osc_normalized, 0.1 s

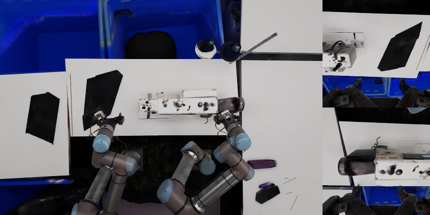R 374 -337 409, 45 3 -89, -1 100 3, 87. L 376 339 418, 46 1 -89, -2 100 0, 87. Camera 400 56 1696, 1 -1 -100, -1 -100 1

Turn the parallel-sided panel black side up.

[0.000, 0.000, 0.000, 0.000, 0.000, 0.000, -0.99, -0.016, 0.034, -0.034, -0.011, 0.013, 0.039, -0.09]
